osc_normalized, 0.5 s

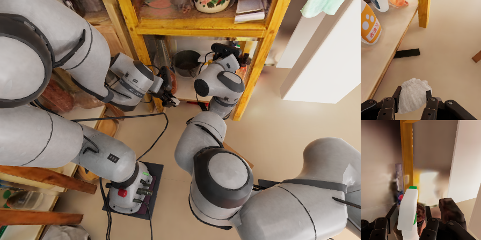R 601 -75 249, 90 -37 -25, -38 -93 0, 47. L 374 194 129, 17 -50 -85, -95 -32 1, 40. Camera -122 18 783, 50 16 -85, 17 -98 -9

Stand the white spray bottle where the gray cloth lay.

[0.034, -0.019, 0.003, 0.000, 0.000, 0.000, -0.04, 0.000, 0.000, 0.000, 0.000, 0.000, 0.000, 0.99]
